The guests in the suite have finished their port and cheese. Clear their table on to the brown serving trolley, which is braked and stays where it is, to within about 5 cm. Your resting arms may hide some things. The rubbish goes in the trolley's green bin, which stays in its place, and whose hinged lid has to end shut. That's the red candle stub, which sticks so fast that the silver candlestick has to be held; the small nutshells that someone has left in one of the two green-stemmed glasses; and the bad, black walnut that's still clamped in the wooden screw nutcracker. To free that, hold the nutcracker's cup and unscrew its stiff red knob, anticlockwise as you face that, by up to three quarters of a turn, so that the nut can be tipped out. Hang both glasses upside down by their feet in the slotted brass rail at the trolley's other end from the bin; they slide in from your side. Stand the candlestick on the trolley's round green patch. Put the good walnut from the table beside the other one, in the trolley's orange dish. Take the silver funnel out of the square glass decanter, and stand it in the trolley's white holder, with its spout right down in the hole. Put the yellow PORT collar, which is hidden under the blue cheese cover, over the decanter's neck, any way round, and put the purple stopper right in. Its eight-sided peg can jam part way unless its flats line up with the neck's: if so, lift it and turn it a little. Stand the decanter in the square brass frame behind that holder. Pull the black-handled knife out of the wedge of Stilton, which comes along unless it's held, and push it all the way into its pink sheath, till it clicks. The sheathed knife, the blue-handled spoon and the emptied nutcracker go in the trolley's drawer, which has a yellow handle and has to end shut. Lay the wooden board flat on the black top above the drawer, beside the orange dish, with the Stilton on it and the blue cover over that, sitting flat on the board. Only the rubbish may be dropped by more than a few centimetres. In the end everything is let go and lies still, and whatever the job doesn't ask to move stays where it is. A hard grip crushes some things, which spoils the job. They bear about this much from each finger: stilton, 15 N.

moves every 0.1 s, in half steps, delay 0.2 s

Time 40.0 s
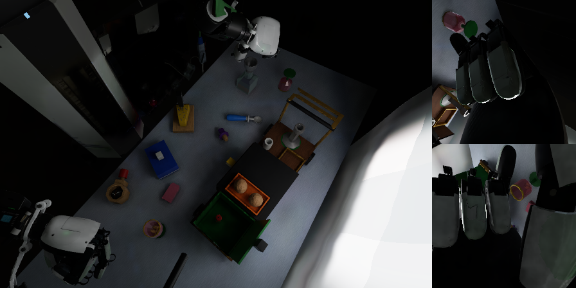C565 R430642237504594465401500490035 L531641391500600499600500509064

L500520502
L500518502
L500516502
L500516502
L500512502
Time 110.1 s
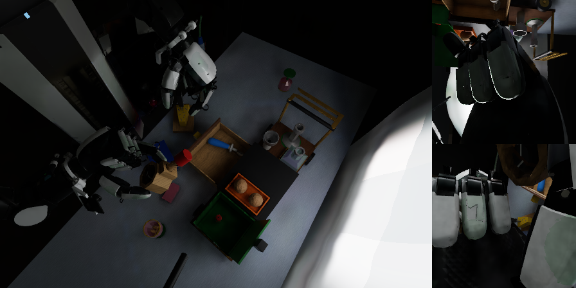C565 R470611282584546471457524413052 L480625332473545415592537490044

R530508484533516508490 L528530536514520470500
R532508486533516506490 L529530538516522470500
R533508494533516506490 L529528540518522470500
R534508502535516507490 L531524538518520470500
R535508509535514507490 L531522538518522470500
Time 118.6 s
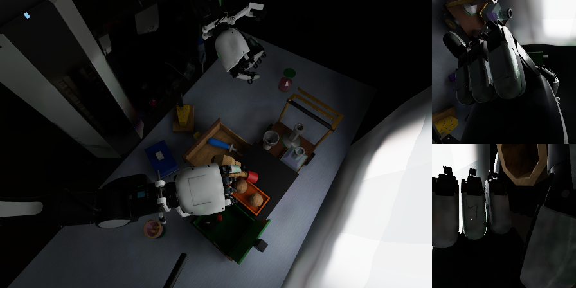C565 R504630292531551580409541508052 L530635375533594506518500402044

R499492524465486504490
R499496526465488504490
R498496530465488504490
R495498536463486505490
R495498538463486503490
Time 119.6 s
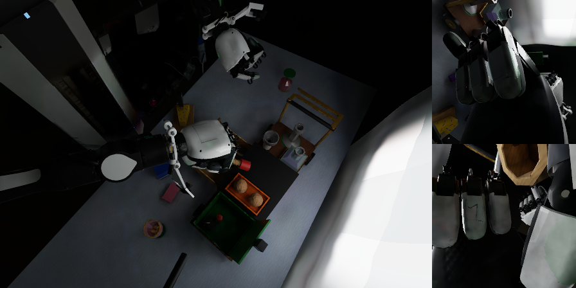C565 R501633303512593536409525467052 L530635375533594506518500402044

R486510547462488497490
R482512548462488497490
R478518548460490497490
R474522549460490495490
R472524549462490495490
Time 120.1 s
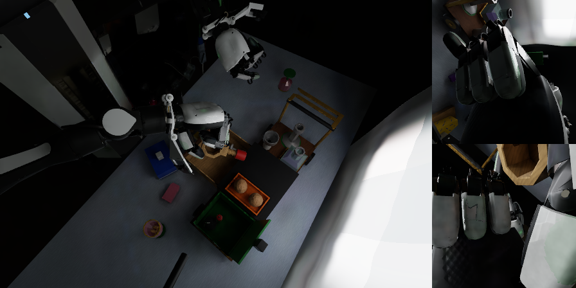C565 R498635311514599505412514454052 L530635375533594506518500402044

R470528548462490495490
R470528545463490493490
R482536534469492494490
R489542521474494495490
R504548502484498498490
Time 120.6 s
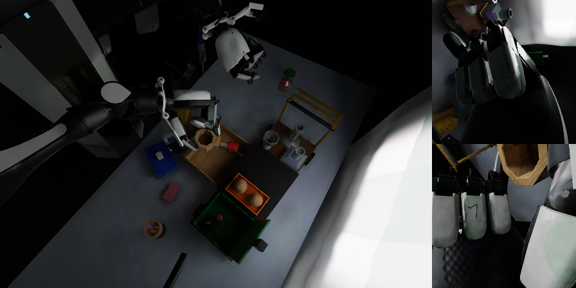C565 R493640320521595475416504445052 L530635375533594506518500402044

R511546489494500501490
R516538482
R514528482
R510526483
R508524487
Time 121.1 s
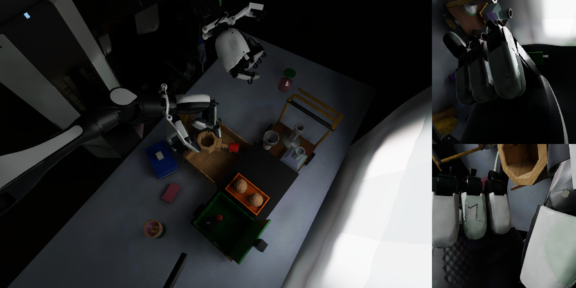C565 R495648319523593470417502444052 L530635375533594506518500402044

R509516489
R509512491
R509510491
R509510491
R507510491
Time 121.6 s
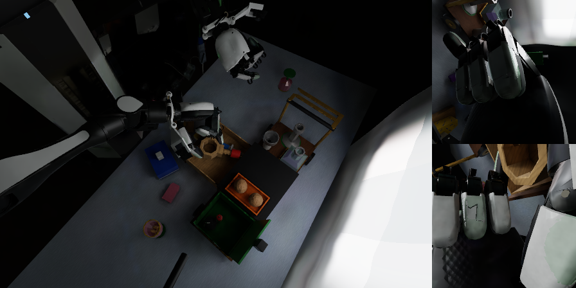C565 R497652317522593470417501444052 L530635375533594506518500402044

R505506493
R502500496
hold
hold
hold
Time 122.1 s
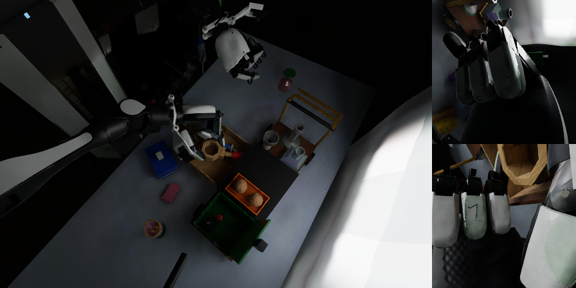C565 R498654316522593470417501444052 L530635375533594506518500402044

R500498498498500500518
R500500498498500500518
R500500498500502500515
R500500500500500500510
R500500500500500500507
R500502500500500500506
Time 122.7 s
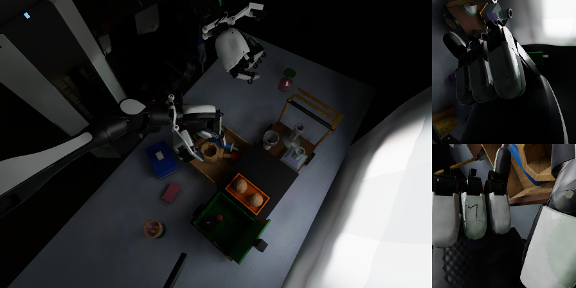C565 R498654316522592469417501444059 L530635375533594506518500402044

R500500500500500500505
R500500500500500500505
R500500500500500500505
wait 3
L486512486499516496506
L469526474499532492506
L457538470497538494507
L451546474496538498507
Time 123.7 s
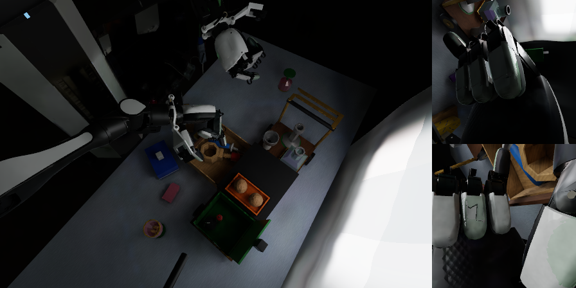C565 R498653316522592469417501444060 L529635372538592502508499400045

L452542480495538495508
L454540484495536495507
R495472507 L455536488494534497508
R488444515 L459534491494532497507
R492436517 L468526496494522497506
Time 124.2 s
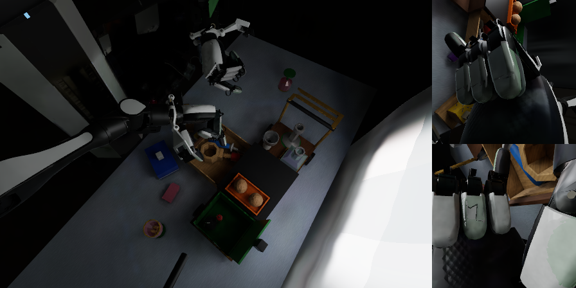C565 R497654316520593468417499445060 L518644367542590486474497403050

R490446527514506498496 L466526498495526495507
R482462532526514503500 L458528499493532495507
R475474541529518506494 L451532504493536495508
R474478549529518506495 L451534506491536495507
R470484557531516506490 L450532510491536495507
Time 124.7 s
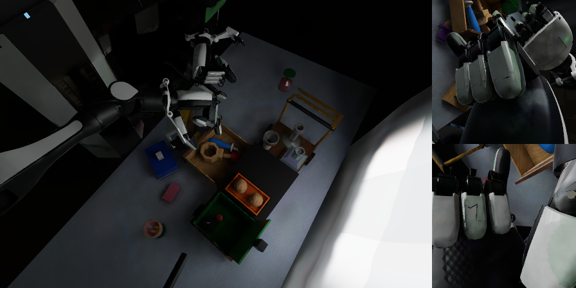C565 R493644323516597480413504452060 L509649366542586470449495414054

R470484563531514506492 L450530512491536495506
R470484563531514508490 L450530516491536495505
R470484563531514508493 L450528516489536493505
R470484563531514508495 L449528518489536493505
R468484562531514508500 L449528520489534494505
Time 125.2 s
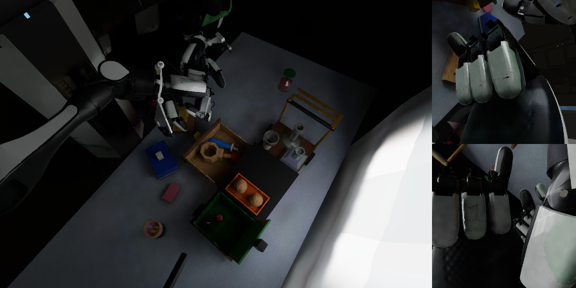C565 R485642336507600506406509468047 L497654368535579450423494436056

R466484562531514510500 L451528520489534494500
R468484562529514510500 L449528518487536494500
R468484560529516510500 L448528511485536494500
R470486559529516508500 L449526504485532494500
R481490538518508504500 L466518498490518497500
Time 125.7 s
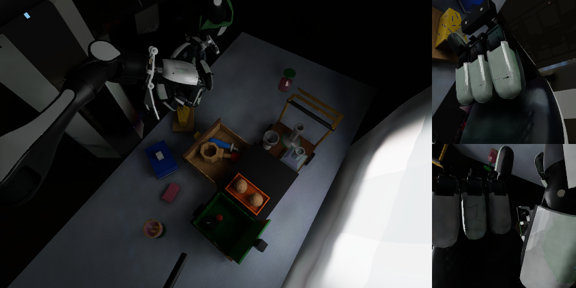C565 R477640349501594533401506485046 L484660373521571433407494465056

R486498530513506506500 L471516494490518497500
R488504529517510508500 L469514492489522494500
R488506529517512508500 L469516492489520494500
R492502517510506503500 L481512493492510497500
R497500506 L485510488494510497500
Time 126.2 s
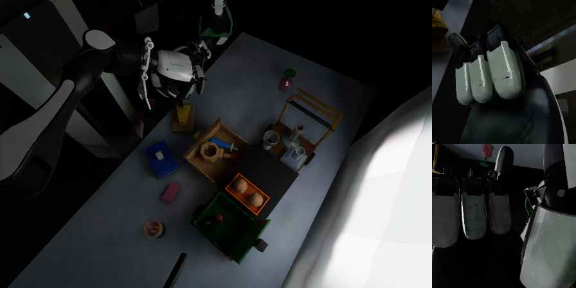C565 R473639358499587549400501495046 L476663372510564424402496483056

L488508484492510497500
L490508483492510497500
L490510487494508497500
L490508487494508497500
L490508487492510497500
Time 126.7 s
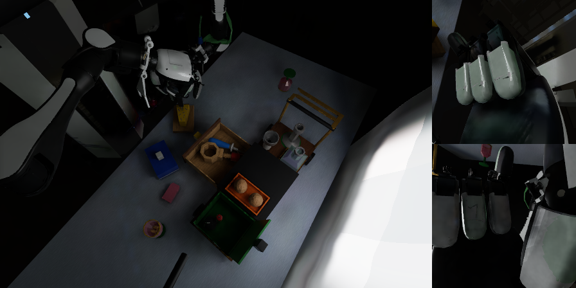C565 R473639359499587550400501496046 L474665370506560420400498491056

L490506487494508497500
L495506491
L497502496
hold
hold
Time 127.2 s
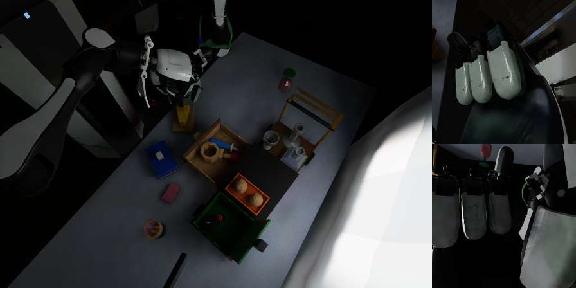C565 R473639359499587550400501496046 L472666368503558418400500496057

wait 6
R500516500 L500504484
R500530502 L500508472
R496538501 L500508466
R492532503 L501504476
R494524503 L500504482
R498520504 L500504484
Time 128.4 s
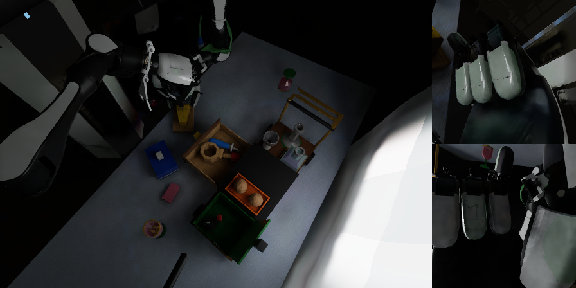C565 R473644359500587549400502497046 L472668363502558418400499496057

R498522504 L500504484
R498522502 L500504484
R496516501 L501502490
R496514501 L501502490
R498514504 L499504490
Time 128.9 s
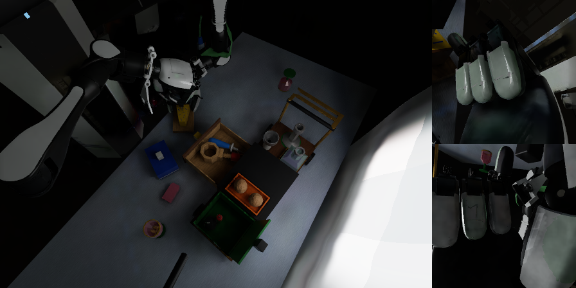C565 R473648359500587549400502496046 L472669359503558418400499496057

R498510504500500502495 L499502492498500500495
R498506504500500502495 L499500496498500500495
R500502502500498502495 L500500500500500500495
R500502502500498502495 L500500500500500500495
R500502500500500500495 L500500500500500500495
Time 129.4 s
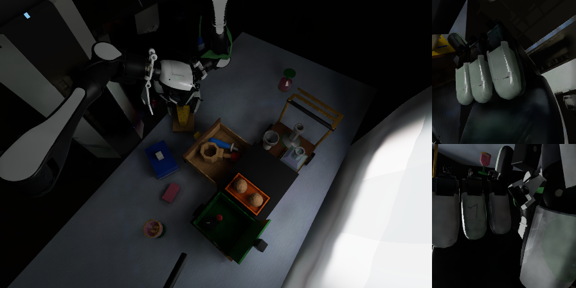C565 R472649359499587549400501496041 L472669358503558418400499496056

R500500500500500500495 L500500500500500500495
R500500500500500500495 L500500500500500500495
R500500502500500500495 L500500500500500500495
R500500500500500500495 L500500500500500500495
R500500500500500500495 L500500500500500500495
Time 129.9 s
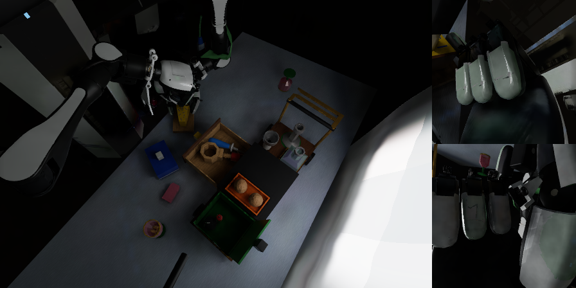C565 R472649359499587550400501496034 L472669358503558418400499496050

R500500500500500500495 L500500500500500500495
R500500500500500500495 L500500500500500500495
R500500500500500500495 L500500500500500500495
R500500500500500500495 L500500500500500500495
R500500500500500500495 L500500500500500500495
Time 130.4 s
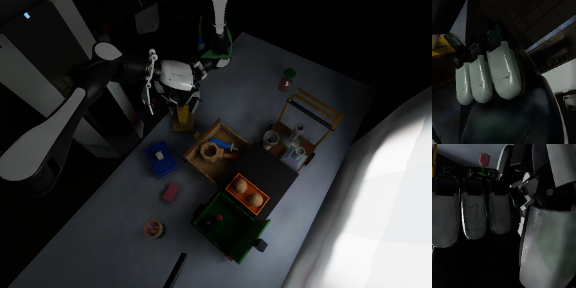C565 R472649359499587550400501496027 L472669358503558418400499496044

R500500500500500500495 L500500500500500500495
R500500500500500500495 L500500500500500500495
R500500500500500500495 L500500500500500500495
R500500500500500500495 L500500500500500500495
R500500500500500500495 L500500500500500500495
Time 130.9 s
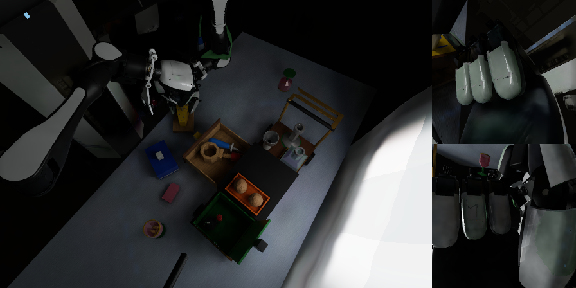C565 R472649359499587550400501496020 L472669358503558418400499496038

R500500500500500500495 L500500500500500500495
R500500500500500500495 L500500500500500500495
R500500500500500500495 L500500500500500500508
R500500500500500500495
R500500500500500500495
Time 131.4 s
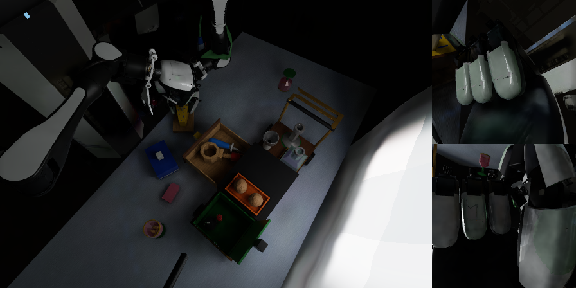C565 R472649359499587550400501496015 L472669358503558418400499496038

R500500500500500500495
R500500500500500500508
hold
hold
hold
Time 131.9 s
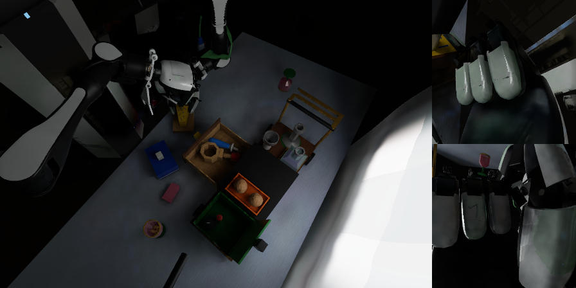C565 R472649359499587550400501496015 L472669358503558418400499496038

R500498500500500500490
R500494500
R500488500
R500484500
R502486500
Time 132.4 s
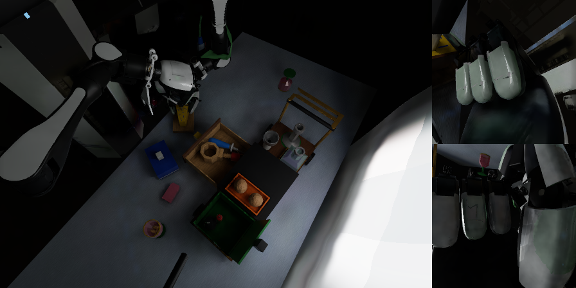C565 R472649359498587550400500496015 L472669358503557418400499496038

R502482500
R502480500
R504478501 L502504502
R506474503 L504504502
R504476502
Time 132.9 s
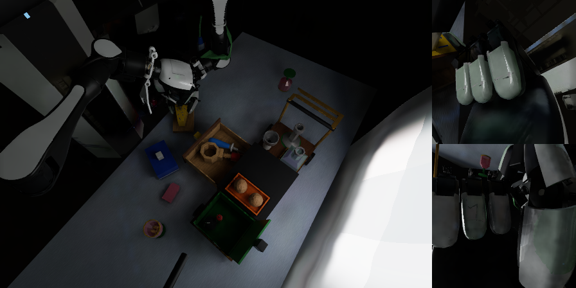C565 R472647359497587549400499497015 L472669358502557418400500497038

R504478501
R504480501
R504480499
R502480498
R502480498
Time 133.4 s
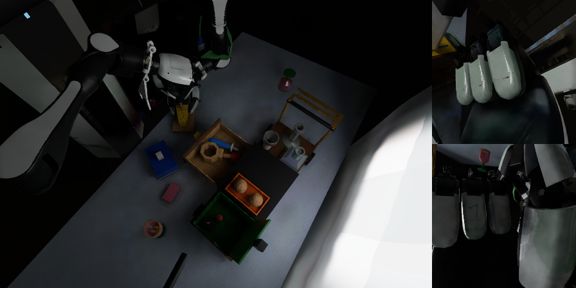C565 R472643360497587550400499496015 L472669358503557418400500497038

R502480496
R502482498
R504486499
R502492498
R502496498
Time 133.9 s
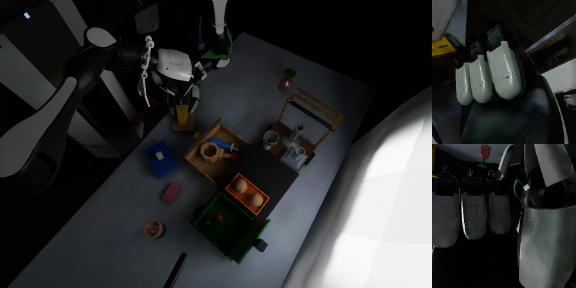C565 R472640360498587550400500496015 L472669358503557418400500497038

hold
hold
L500500498500500500528
L500500498500500500528
L500500498498500500520
